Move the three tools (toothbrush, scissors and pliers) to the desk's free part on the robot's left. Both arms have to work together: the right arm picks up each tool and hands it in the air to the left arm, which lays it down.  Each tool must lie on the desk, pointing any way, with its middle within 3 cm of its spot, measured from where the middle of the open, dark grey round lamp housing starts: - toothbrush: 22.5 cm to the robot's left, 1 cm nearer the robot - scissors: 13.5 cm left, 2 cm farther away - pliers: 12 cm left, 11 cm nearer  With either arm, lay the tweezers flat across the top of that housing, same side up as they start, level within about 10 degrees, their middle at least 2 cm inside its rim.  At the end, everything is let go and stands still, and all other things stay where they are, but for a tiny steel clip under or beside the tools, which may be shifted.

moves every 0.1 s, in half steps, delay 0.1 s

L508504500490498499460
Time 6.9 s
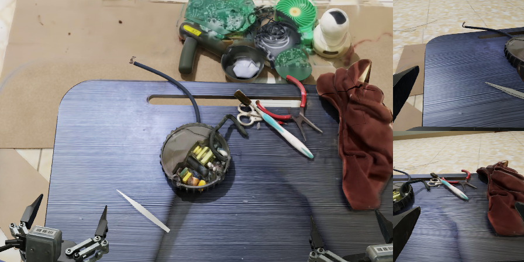C563 R557709324489524596599502510102e586680163 L457707329517525595598504481102e427682168

L516510501482498497460
L528502504474496495460e490528541
L530506504468494496460e491540561
L540498508468498496470
L538502508466496494482
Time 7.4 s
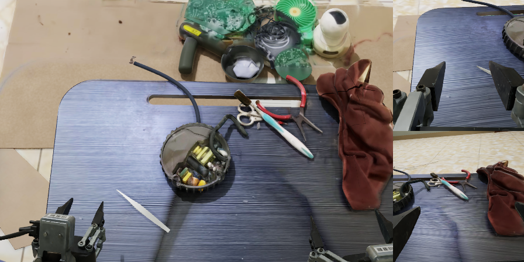C563 R557709324489524596599502510102e586680163 L461713328514548587599496486042e424687178

L539502510468498498494e322474682
L540516502462498500500e356468698
L540518500458498500500e410476695
L534518502456498500500e461488676
L525512509464488500500e511512638
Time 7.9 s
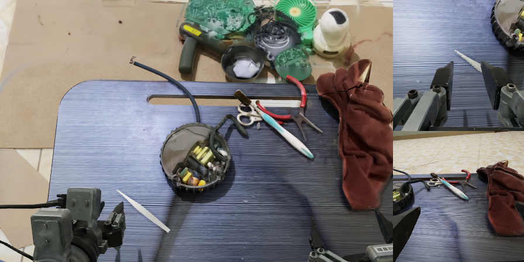C563 R557709324489524596599502510102e586680163 L470716328515569571599488491031e398686211

L517504515476478499500
L521506509480472497500
L516506505482468497500e425384668
L502504508484468503500
L497504510486468505500
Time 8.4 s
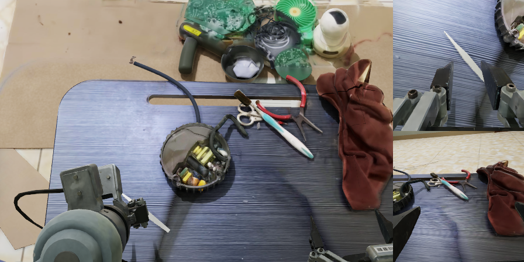C563 R557709324489524596599502510102e586680163 L477719328505586551597483519031e396676249

L499502512486470505500
L503502510484470503500
L505502512484466501500e529406591
L505502514486466501500
L505504514486466501500
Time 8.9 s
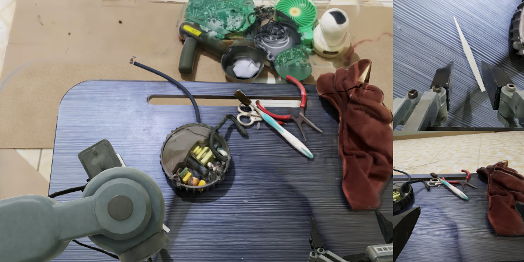C563 R557709324489524596599502510102e586680163 L479721328492593535586489549031e395646279

L506506508484468501500e537450550
L501502510492480500500e522458533
L503502512494480500500
L506508502486472501500
L508504506490480499500
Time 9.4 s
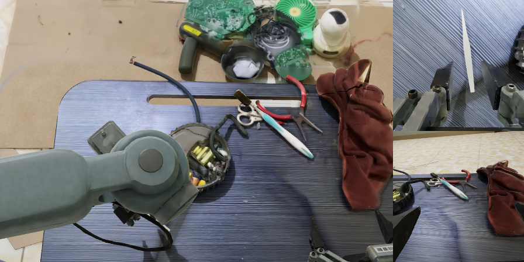C563 R557709324489524596599502510102e586680163 L480722329486596523574494567031e402638288

L501500510494484500500
L504504502490480499500
L504502506494488500500
L496500506
hold
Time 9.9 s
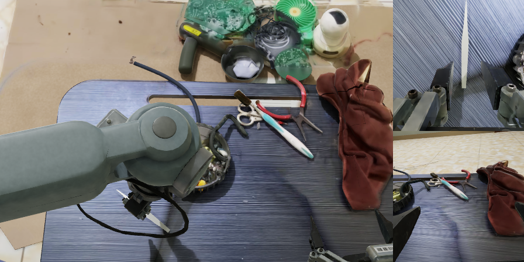C563 R557709324489524596599502510102e586680163 L482723329484598512562500578031e406636292

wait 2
L496506500
L494512502
L494514504500502500500
L494514504
L494514504
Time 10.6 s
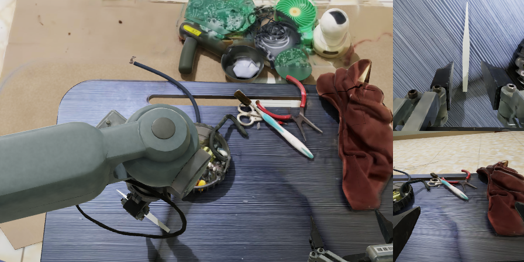C563 R557709324489524596599502510102e586680163 L481725330484598512563500578031e406636292

L492512504500502500500
L494514504
L494514504500502500500
L496514502
L496514502
